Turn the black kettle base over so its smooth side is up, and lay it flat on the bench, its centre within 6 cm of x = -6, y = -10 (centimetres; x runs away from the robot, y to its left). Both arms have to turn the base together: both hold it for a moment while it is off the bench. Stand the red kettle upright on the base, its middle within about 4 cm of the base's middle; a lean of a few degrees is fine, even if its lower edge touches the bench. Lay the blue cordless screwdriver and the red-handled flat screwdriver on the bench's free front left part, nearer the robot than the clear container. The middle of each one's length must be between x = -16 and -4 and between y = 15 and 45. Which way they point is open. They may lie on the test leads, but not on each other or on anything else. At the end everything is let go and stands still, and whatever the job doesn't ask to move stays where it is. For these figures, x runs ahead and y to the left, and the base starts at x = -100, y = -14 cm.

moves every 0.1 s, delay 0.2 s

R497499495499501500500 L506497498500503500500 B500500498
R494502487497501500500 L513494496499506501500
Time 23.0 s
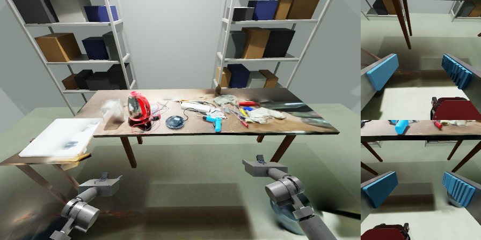C539 R592669366501566575600500498075e596630246 L407685355502568573600498499074e400633234 E500539

R488502475495502500500e507501489 L528488491498514502500
R483501465493503500500e508501486 L539482487498520502500
R481501459492503500500 L546479485497522502500
R479500456492504501500 L549477484497524503500
R477500455492505501500 L550476484497525503500
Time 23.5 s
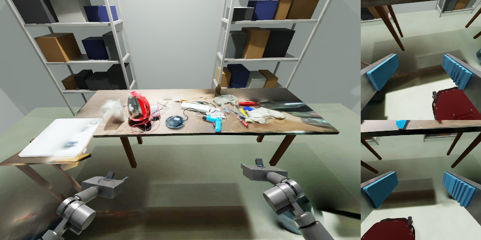C539 R587667356504571570600501492074e596631242 L421679350516571569597500477074e392631236 E500539

R478500455491505500500e486502486 L550476484497525503500
R477500455491504500500e487501487 L550476485497525503500
R478499455491504501500 L550476485497525503500
R477499455491504501500 L551475485498525503500
R477499455492504501500 L550474485498524502500
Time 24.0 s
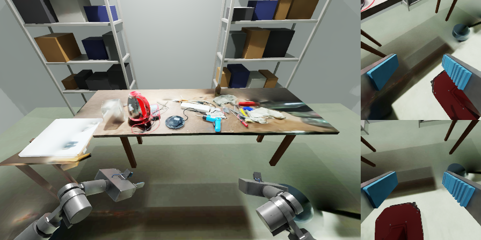C539 R576666334509581558598501482074e588632235 L447666341540576551577503436074e383626251 E500539

R479499458492504501500 L550474484497524502500
R480499461492504500500e492499493 L551474485497525503500
R485500473495502500500e502500499 L547475487498523502500
R492501483497500500500 L544477487498521502500
R496501491 L531484491498515501500
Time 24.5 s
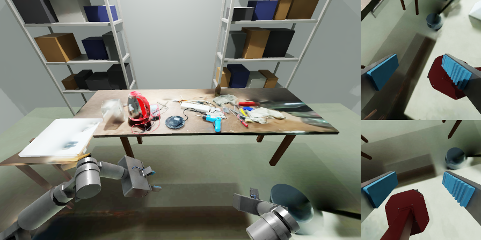C539 R565664313512588546597501474074e579632229 L473654332553581525540502408074e388618274 E500539

R498502496 L519489496499509500500
R499502498e509501505 L508496498500504500500
R499502498e509501505 L504498500
R500502498
R499502499
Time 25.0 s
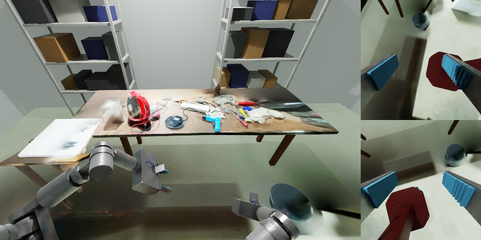C539 R564664309512589544596500473074e580632229 L484648328556582512521500402074e395612284 E500539

R499501499
hold
E500590
E500590
E500548
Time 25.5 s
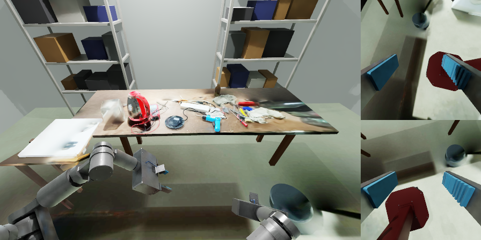C539 R564664309512589544596500473074e581632229 L484648328555582512521500402074e395612284 E500541

E500510
hold
B505500500
B510499501
B515499501
B518499501
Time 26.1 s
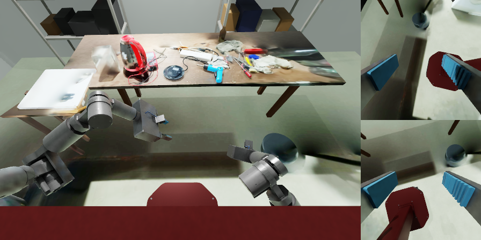C558 R565660310511589544597500475074e583627231 L485643328555582513523500403074e397607283 E500557

B518499501
B518498500
B518498500
B519498501
B519498501
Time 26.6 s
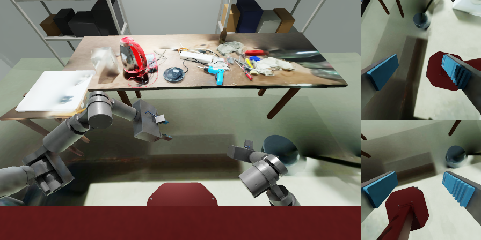C558 R566659309512589544597500474074e584626229 L487642328555582512522500402074e398606283 E500557

B519498500
B518498500
B518498501
B518498501
B518498500
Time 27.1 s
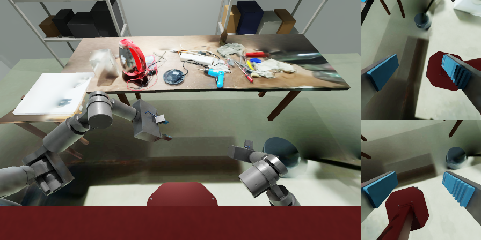C558 R565660308511589544597500475074e583627228 L485643326555582513523500403074e397607280 E500557

B519498500
B519499501
B519499501
B518499500
B518498500
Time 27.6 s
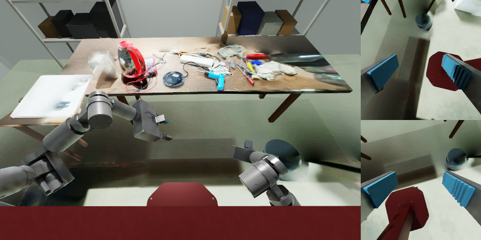C557 R568662310511589544597500476074e587629230 L488646327555582513523500403074e400609281 E500557

B518498501
B518498501
B518498501
B518498500
B518498500
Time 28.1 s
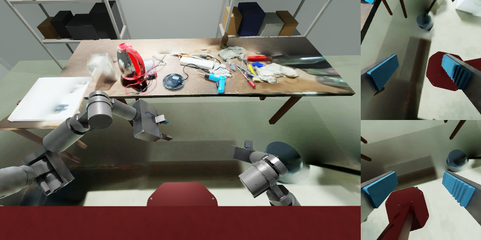C557 R564660312511589544597500475074e582627232 L485643330555582513522500403074e396607285 E500557

B519498501
B519498501
B519498500
B519498500
B518498501
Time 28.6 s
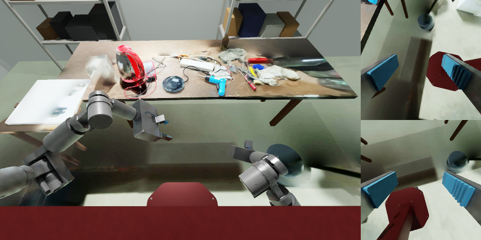C557 R566660308512589544597500474074e583627228 L486643327555582512522500402074e397607282 E500557

B518498501
B518499500
B518499500
B518499501
B518498501
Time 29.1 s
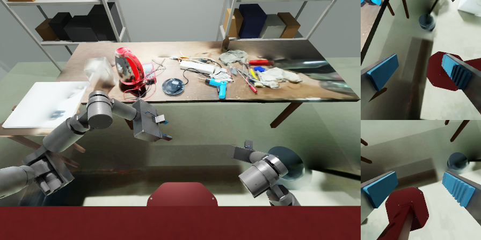C557 R566658310511589544597500475074e584625230 L486641328555582513523500403074e398605282 E500557

B519498500
B519498500
B519498501
B518498501
B518498501
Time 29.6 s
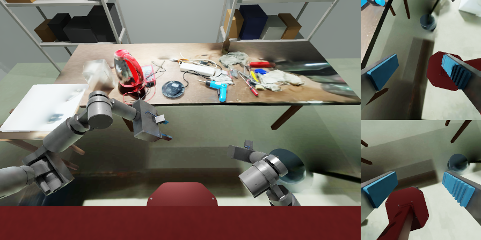C558 R566659306511589544597500475074e584626226 L486643324555582513522500403074e398607279 E500557

B518498501
B518498500
B519498500
B518498501
B519499501
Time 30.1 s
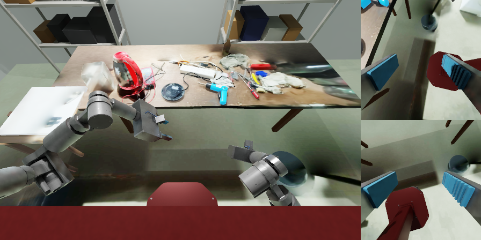C558 R563659309511589544597500475074e581626230 L483642327555582513523500403074e395606282 E500557

B518499501
B518499500
B518498500
B518498500
B519498501
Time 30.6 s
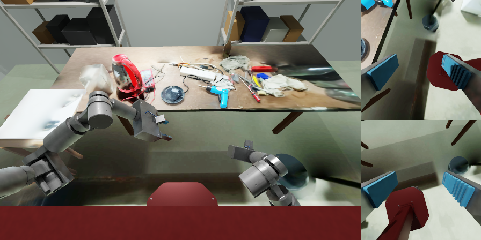C557 R562663308512589544597500474074e579631228 L483647327555582512522500402074e394611282 E500557

B519498501
B519498501
B519498500
B518498500
B518498501
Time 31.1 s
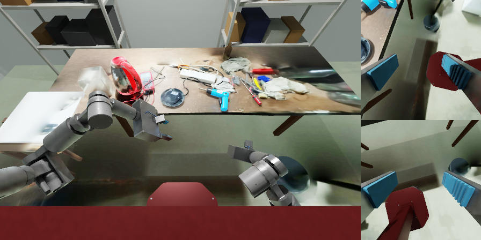C558 R564659309511589544597500475074e582626230 L484643327555582513523500403074e395606282 E500557

B518498501
B518498500
B518498500
B519499501
B518499501
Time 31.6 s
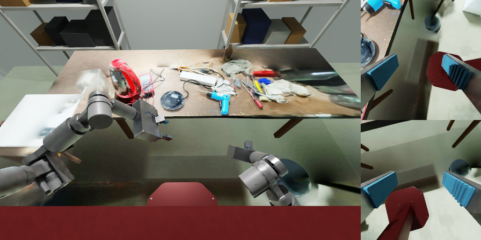C558 R564659309512589544597500474074e581627230 L484643328555582513522500402074e395607283 E500557

B519499501
B518498500
B518498500
B518498500
B519498501
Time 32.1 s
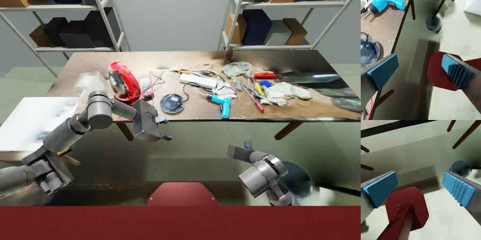C557 R566658314511589544597500475074e584625234 L486641331555582513523500403074e398605286 E500557

B519498501
B519498501
B518498500
B518498500
B518498501
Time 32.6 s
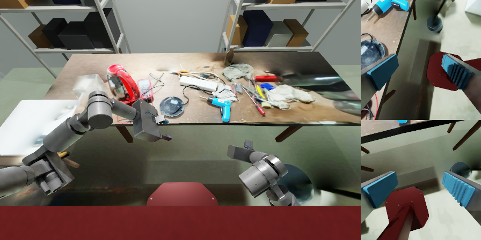C558 R568658311512589544597500475074e586625232 L488641330555582513522500403074e400605285 E500557

B518498501
B519499501
B519499500
B519499500
B518498501
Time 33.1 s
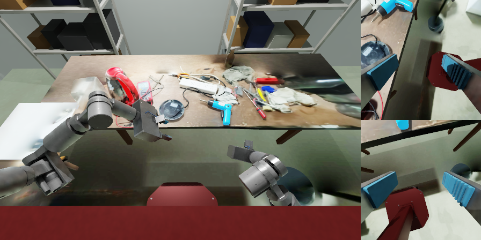C557 R566658310512589544596500474074e583625231 L487641329555582512521500402074e398605285 E500557

B518498501
B518498500
B518498500
B518498500
B518498501
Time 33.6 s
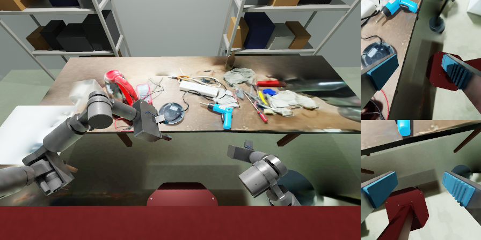C557 R559659314512589544597500474074e577626234 L479642332555582513522500402074e391606287 E500557

B518498501
B519498501
B519498500
B519498500
B518499500
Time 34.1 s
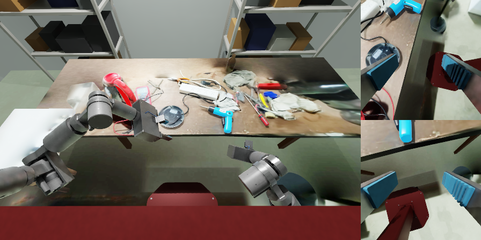C557 R567658309511589544597500475074e585625229 L487642327555582513523500403074e399606282 E500557

B518499501
B518499501
B518498500
B519498500
B519498501
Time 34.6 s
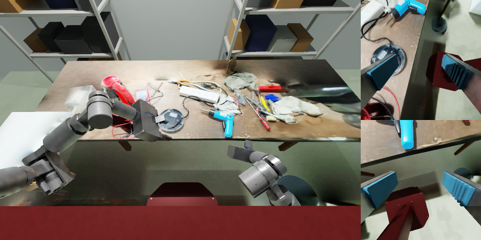C557 R567656312512589544597500474074e585624232 L488640330555582513522500402074e399604285 E500557

B519498501
B518498501
B518498500
B518498500
B518498501
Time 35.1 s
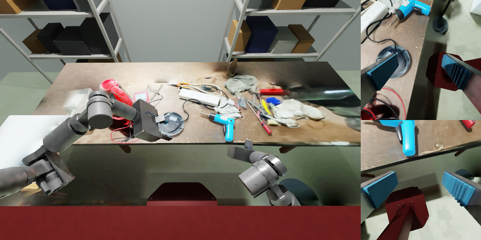C557 R566659309512589544596500474074e582626229 L486642328555582512521500402074e397606284 E500557

B518498501
B518499501
B519499500
B519499500
B519498500
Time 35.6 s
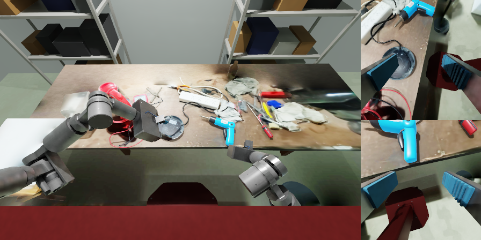C556 R568656313511589544597500475074e586623234 L488639331555582513523500403074e399603285 E500557

B518498501
B518498501
B518498501
B518498501
B519498500
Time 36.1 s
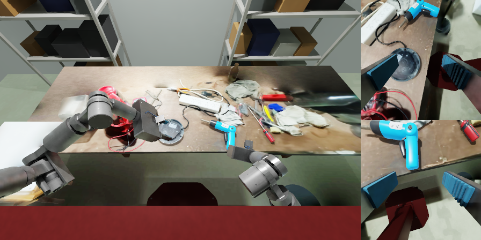C557 R568659310512589544596500473074e585626230 L488642329555582512521500402074e399606286 E500557

B519498500
B519498501
B518498501
B518498500
B518499500
